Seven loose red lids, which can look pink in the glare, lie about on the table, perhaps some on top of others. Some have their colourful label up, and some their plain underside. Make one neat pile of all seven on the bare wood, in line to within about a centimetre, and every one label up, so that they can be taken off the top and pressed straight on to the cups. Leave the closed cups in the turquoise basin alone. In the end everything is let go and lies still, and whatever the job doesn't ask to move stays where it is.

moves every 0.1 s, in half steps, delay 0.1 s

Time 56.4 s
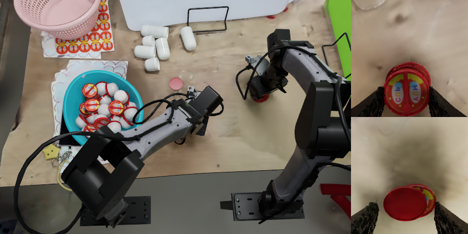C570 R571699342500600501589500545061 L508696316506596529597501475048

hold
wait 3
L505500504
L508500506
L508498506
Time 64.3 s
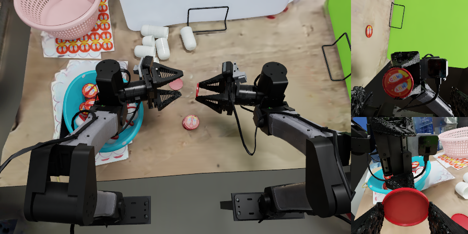C570 R511658327401508513514523596048 L501655329597508521505402517093

R483456499524502510490 L514486482510506491500
R483462499521504507490 L511492483510506496500
R481468499518506503490 L514500482508504497500
R480472502516506502490 L513506484507504499500
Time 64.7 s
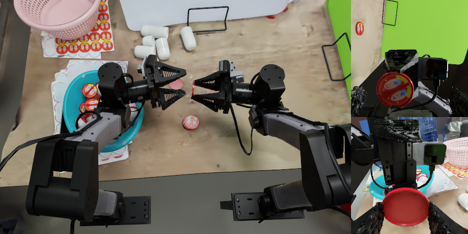C570 R508655326401504510510520598048 L504652328598504520501401516093

R482474508516508502490 L513508484505502498500
R487474510516510502490 L510510487505502498500
R492474514516512504490 L506512490
R496472516516512504490 L502510490
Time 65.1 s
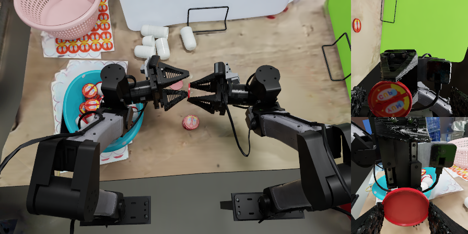C570 R505655325400504508508519598048 L505652327598503518500401515093

R498472514516512504490 L502510490
R497470512518512503490 L502508490506500500500
R497470512518510503490 L502510490506500500500
R499472508516508502490 L501508492
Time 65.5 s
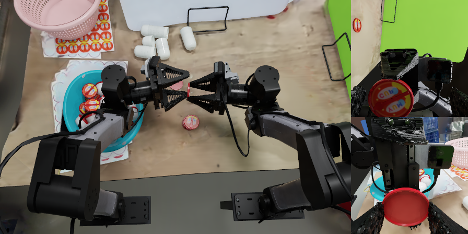C570 R505655326401504510510519598048 L505653327598503518500401516093

R500472504514506504490 L500502496506500500500
R501476503512504503490 L501500498506500500500
R501480498510502502490
R501488498
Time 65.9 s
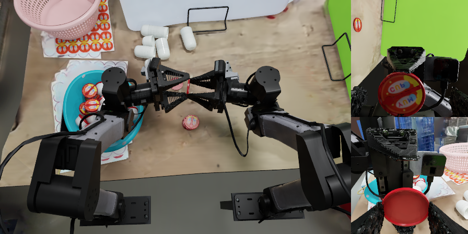C570 R505653327401502513513514598048 L506653326598503518500401514093

R499496497
R499502497
hold
hold
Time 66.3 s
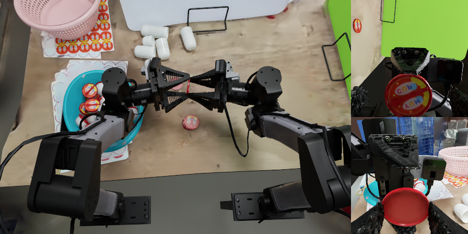C570 R505651327401502513513512598048 L506653326598503518500401513093

hold
L500500500498500499460
L500500500498500499460
L500500500498500499462
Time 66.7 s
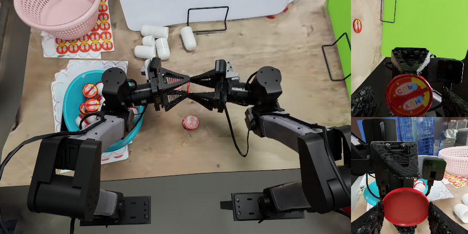C570 R505651327401502513513512598048 L506653326598503518500401513065

L500500500498500499482
L500502500496502500489
L500502500496502500489
L500502500496500500489
R502500501498500499525
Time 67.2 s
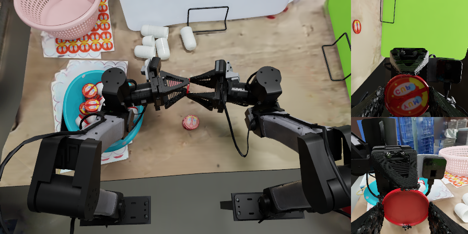C570 R505652327401502513513512598048 L506653326598502518500401511048

R502500501498500499525
R507500499498500499516 L494500500
R513502499 L489498500
R529506499492506499500 L473498502501502507490
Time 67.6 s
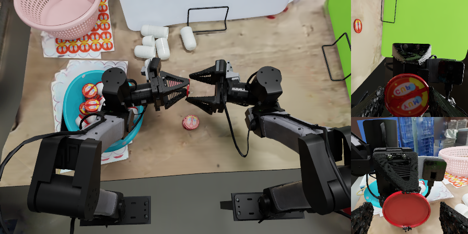C570 R505651327401502513513512598072 L506653326598503518500401513048

R544510499486510496500 L462496502505504515490
R556516500474520494500 L458502497514506530490
R558520502465526490500 L463500489522510540490
R556528502459530489500 L481514473526516548490
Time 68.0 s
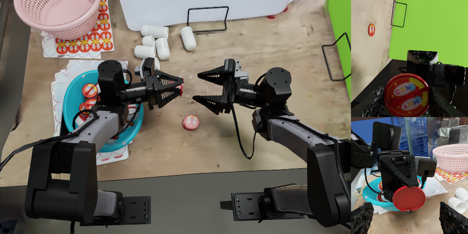C570 R511650327402503520520516597072 L501656329597512520509402515048

R555538508453534487500 L491540464519516553490
R557552513449536487500 L499554461515512556490
R558556516447538487500 L505552463517512559490
R558556516447538487500 L509544467519512558490
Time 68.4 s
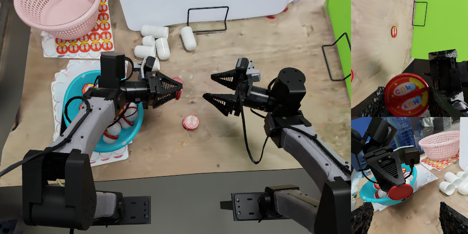C570 R519651327407512534536530588072 L500662326592535516534406508048

R558548516451538488500 L508534480524512558490
R558540518453538487500 L505528487526510556490
R559532520458538487500 L506522492529508555490
R558528522458538487500 L506520496529508555490
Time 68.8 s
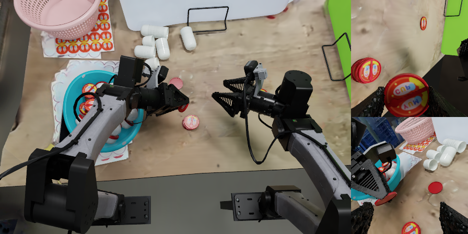C570 R528658329416528547554546570072 L503672321580559511560420501048

R557528519457538489500 L506516500529508555490
R557530519457540489500 L504514506529506555490
R558528518457540489500 L502514510529506555490
R557528519459540489500 L501520509527504555490
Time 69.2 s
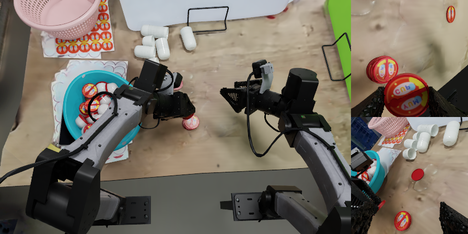C570 R535663331428543554569553549072 L506679318561578512579440490048

R559526520458542491500 L502524512526504556490
R559532520456542490500 L501532513524504556490
R559538520454542490500 L498534514522502557490
R559544520454542491500 L496534516522502557490
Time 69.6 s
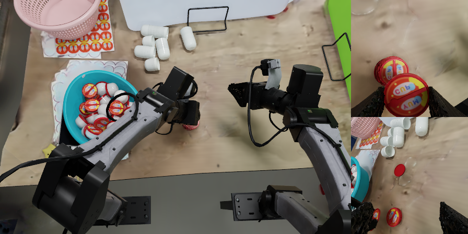C570 R542665333440555558578555529072 L509683316542589517590461481048

R558548518452542491500 L495530517524502558490
R558548518454542491500 L493530517521500548490
R557546519454542490500 L490530518518496540490
R558546518454544490500 L488524519513494525490
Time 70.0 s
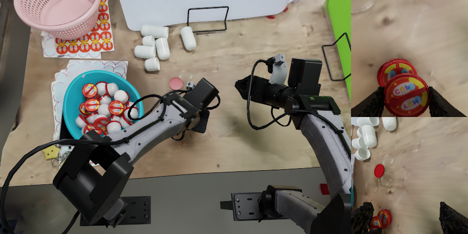C570 R550671336456571555585553500072 L511692315516596523596491472048

R558546516454544490500 L492518520512492514490
R555548514454544490500 L495502522510494506490
R554552512454544490500 L500496520510494502490
R554554510454544490500 L502494516508496501490
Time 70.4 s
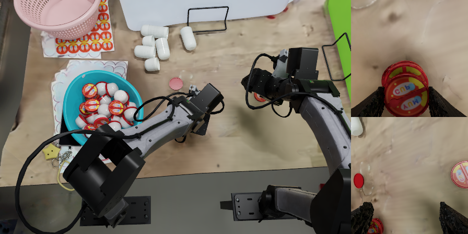C570 R557676339470583547585546474072 L509696316507597525596500472048

R551554508453544489500 L503494514507496499490
R550554506453544489500 L503494514507496499490
R548556505453544489500 L503494514506496500490
R546560500453544489500 L502494512504496500490
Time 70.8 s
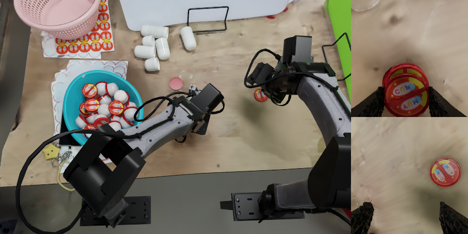C570 R563682342482592535580534451072 L509696316507596526596500473048

R543564496451544488500 L501496507
R540566493451546488500 L504494506
R537564489453544487500 L504494506
R529550482461534490500 L503494503
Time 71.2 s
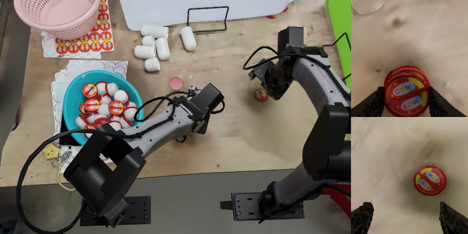C570 R568690345492598520570520431072 L509696317506596528597501474048

R524546480467526491500 L503494503
R522542479473520493500 L503496503
R518544482474518494500 L503496503
R516544483476516496500
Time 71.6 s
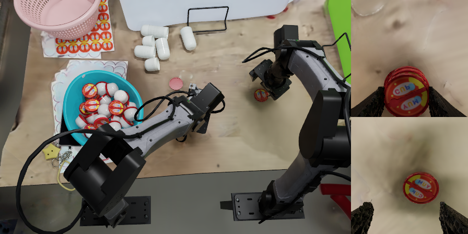C570 R571694344497599511562510422072 L509696317507596528597501474048

R513536484480512496500
R513532484482510497500
R512534486484506498500
R512538486484506498500
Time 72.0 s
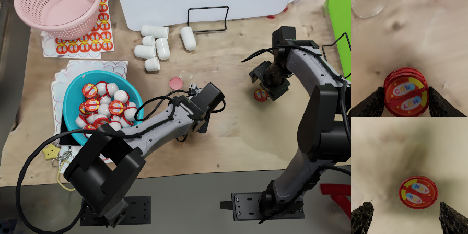C570 R571696344498600508559507420072 L509695318507596528597501474048

R511540485486504498500
R510534487488504497500
R509530489488504497500
R510530487488504497500
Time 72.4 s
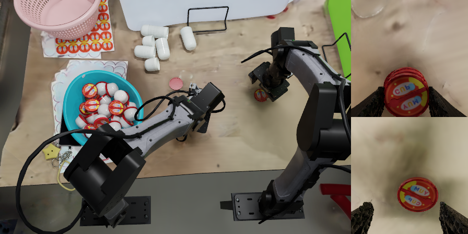C570 R571698344498600507559507420072 L509695318507596528597501474048

R509530484486504498500
R511530485486504498500
R509530484488504497500
R508524486490504498500
R506512490492504499500
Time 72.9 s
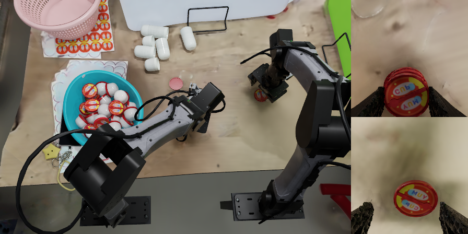C570 R572701343499600504559504419072 L509695318507596528597501474048

R506506492494502500500
R503504493
R502500496
R501496498
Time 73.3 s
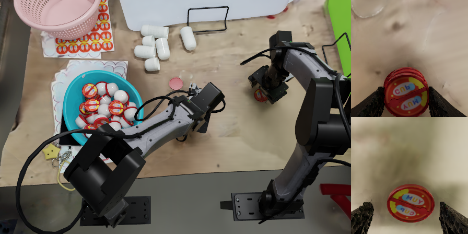C570 R572702342499600501558502419072 L509695318507596528597501474048

R500496500
hold
hold
hold
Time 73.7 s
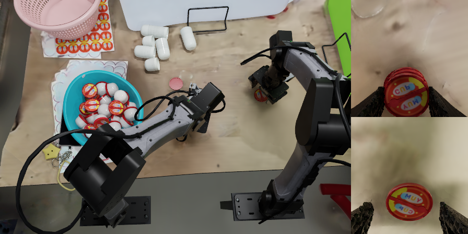C570 R572702342499600501558501419072 L509695318507596528597501474048

hold
hold
R499498502 L499500497500500500524
R499496502 L499500497500500500524
R500492500502506501500 L498472499500500500517
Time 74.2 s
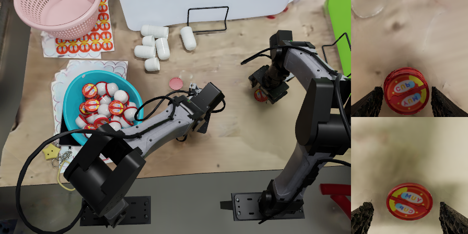C570 R573702342499600501558501419072 L509695318507596528597501474062

R500488500502512501500 L498444499
R501484498502524501500 L492420499
R501480498502532501500 L480406496
R502480501502534501500 L455404488500498500500
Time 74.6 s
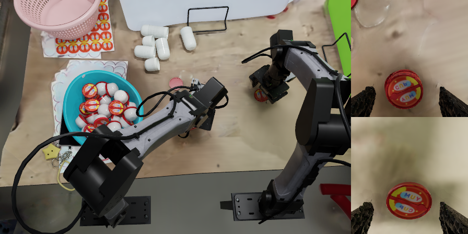C570 R573701342499600500553501415072 L511689319507595529597500474071

R504484502502534501500 L434408486
R504486500504530500500 L426422484499496502500
R503494499504526500500 L420436484
R501498498503522499500 L420444484
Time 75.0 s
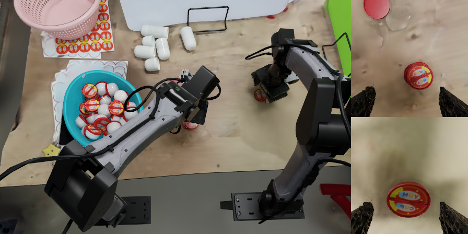C570 R573700342499600500540500408072 L503677320506595531598501478071

R501500498503518499500 L420450484498502499500
R501502498503512499500 L416456482
R501504498504508500500 L417464476496504498500
R501506498 L419472475496506500500
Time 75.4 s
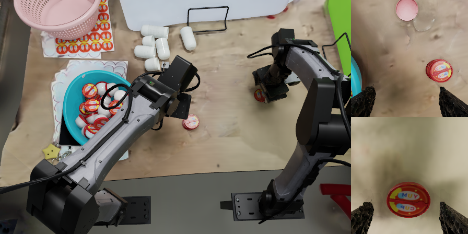C570 R573700342499600500533500405072 L490670321504595532598501482071

R501506498 L417482470496506500500
R501506498 L415488469494508500500
R501504498 L420492469494508500500
R501504498 L424492470494508498500
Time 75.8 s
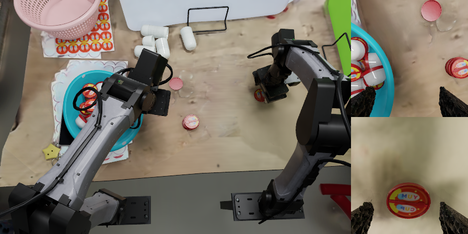C570 R573701342499600500531501405072 L476665321503594533599502485071

L434496470494510498500
R500496504 L443498470494510498500
R500492504 L456498471496510498500
R501492503 L475500472497510497500
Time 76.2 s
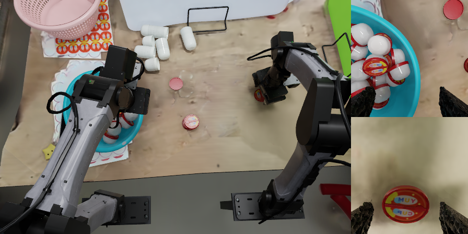C570 R573702342499600501531501405072 L464663321502595532599502487071

R499490502 L481502473497510497500
R499490502 L483502473497510497500
R499490502 L482502475497508497500
R500492500 L484502476498508495500
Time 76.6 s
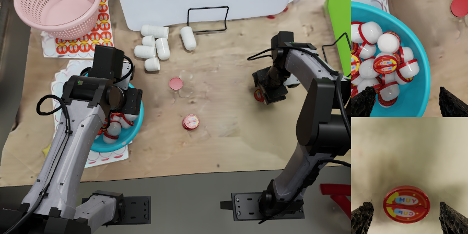C570 R573702342500600501531501405072 L459663321502595532599503486071

L488502476498506495500
L490502476498506495500
L490502476498506495500
L493502475498506495500
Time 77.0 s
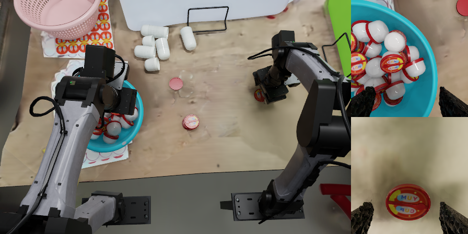C570 R573701342500600502531502405072 L456663320502595532599503486071

L499502476498506495500
L506502476498508495500
L507502477498506495500
L507500479500506496500
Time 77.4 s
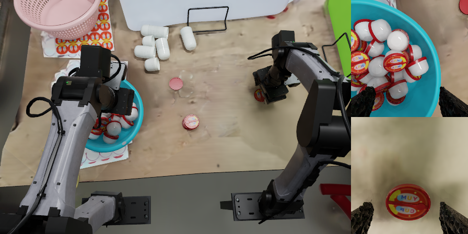C570 R573701342500600502531502405072 L455663320502595531599503486071

L507500479500506496500
L505500483500504496500
L503502488
L502504494
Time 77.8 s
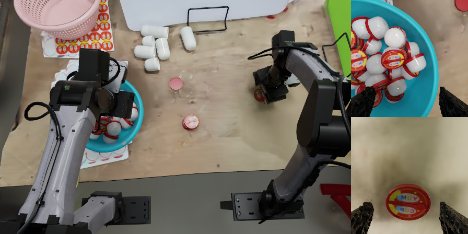C570 R573701342500600502531502405072 L455662318504595532599501484071

L501504498
hold
hold
hold
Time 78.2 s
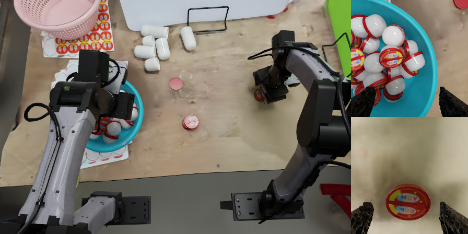C570 R573701342500600502531502405072 L455663317505595531599500483071

R499506497496500500500
R500510496
R500516496494500500500
R500520496493500501500
R499524493491500501500
R499530491489500500500
R498534488488500502500
R498540488487500501500
R499540487487500501500
R499544487484500502500
R497544486484500502500
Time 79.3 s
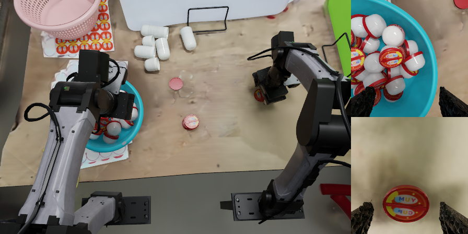C570 R573702341500600501531501405072 L455663317505595531599500483071

R499542487487500501500
R499542487487500501500
R500500500500500500500
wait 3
R500502500500500500465
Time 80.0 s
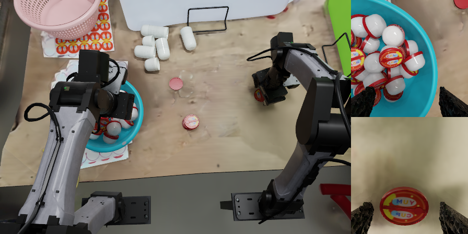C570 R573703341499600500531500405072 L455663317505595531599500483071

R500502500500500500465
R501502498500500500482
R500502500500500500490
R500502500500500500490
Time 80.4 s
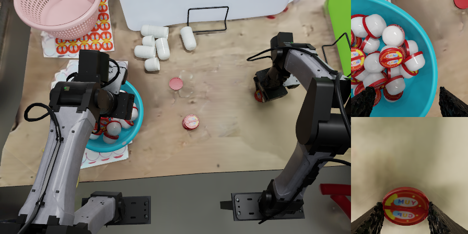C570 R573703341499600500531500405048 L455663317505595531599500483071

R500502500500500500490
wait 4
R500478500
R500454500
R485422494500498500490
R472390495502496501490
R449390492504494500490
R430406481503492499490
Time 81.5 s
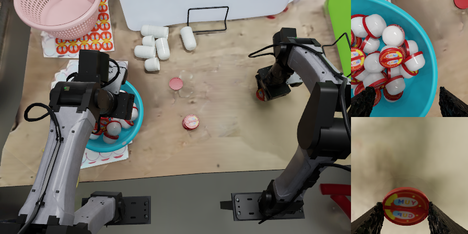C570 R572695340499600499531500405048 L455663317505595531599500483071

R418430468497492501490
R443456476496496500490
R446462479498498499490
R437462480500498500490
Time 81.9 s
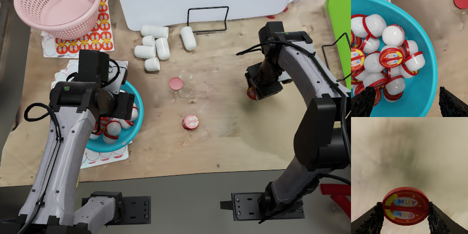C570 R561686336500600498536499407048 L455663317505595531599500483071

R419456477502494501490
R436462482
R439468481
R435474479502500501490
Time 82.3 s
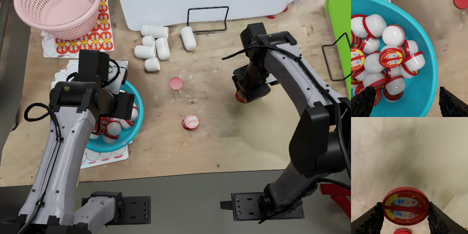C570 R551683332500600498541498409048 L455663317505595531599500483071

R420476473502498501490
R434478477
R436484476502498501490
R435488473500498500490
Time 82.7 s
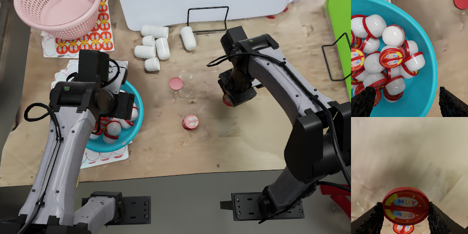C570 R540682329500600499544499410048 L455663318505595531599500483071

R423492468
R437494474
R439500475500498500490
R436508476500498500490
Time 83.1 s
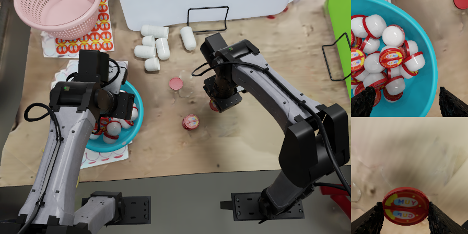C570 R530682324500600499547499412048 L455663318505595531599500483071

R423514472500496500490
R436514477
R442530484
R446544490498502499490
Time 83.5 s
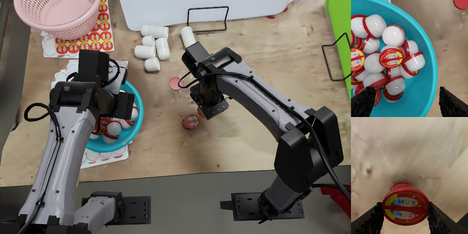C570 R520682319500600500550500414048 L455663318505595531599500483071

R444552489
R443554487
R456542490
R470540498
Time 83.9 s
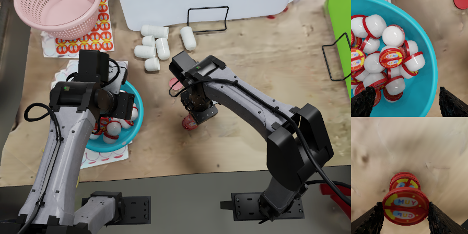C570 R513686317501600499550499414048 L455663318505595531599500483071

R478542502
R480544500
R479544498
R479540498
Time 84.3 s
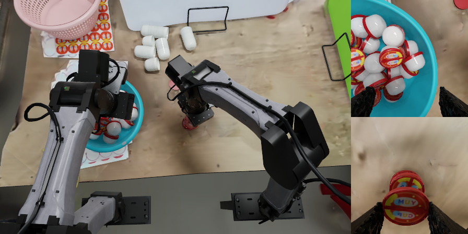C570 R512690317500600500549499413048 L455663318505595531599500483071

R479538498
R481538499
R482538497
R484532498
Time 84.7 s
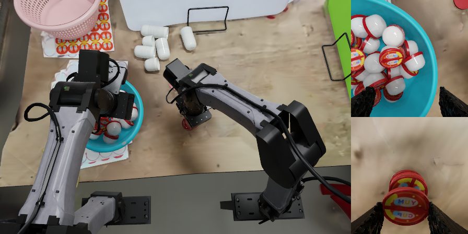C570 R510692316500600500549500413048 L455663318505595531599500483071

R486526498
R487522499
R490522498
R488522497
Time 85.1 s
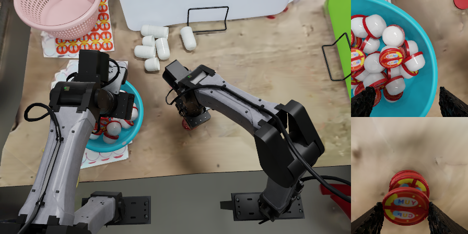C570 R510693316500600500549500413048 L455663318505595531599500483071

R490522498
R490518498
R494508500
R495500502
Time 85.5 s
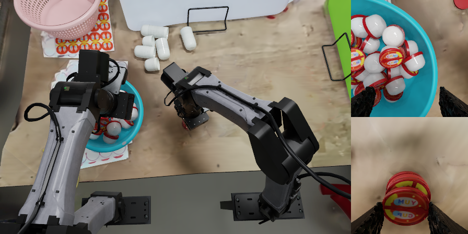C570 R509696316502600498549498413048 L455663318505595531599500483071

R495498502
R495498502
R497498501
R497498501
R497498501
R497498501
R497498501
R497498501
R497498501
R497498501
R497498501
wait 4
R500498500
R502498501
R506498500
R512500498
R513500499499498502490
R513500499
R514500497
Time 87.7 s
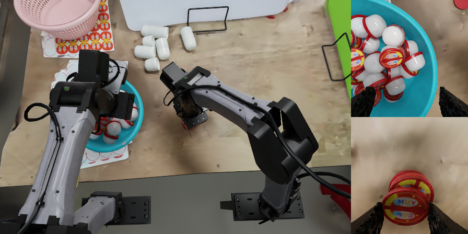C570 R509696316501600499549499413048 L455663318505595531599500483071

R513500495
R515500495
R515500495
R515500495
R512498496
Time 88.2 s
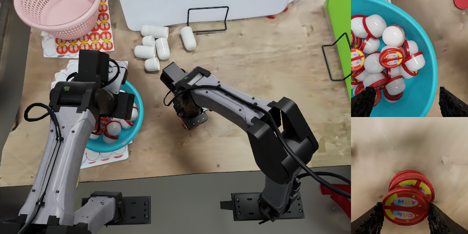C570 R509697316501600499550498413048 L455663318505595531599500483071

R507494499
R502492501
R500490500
R499492502
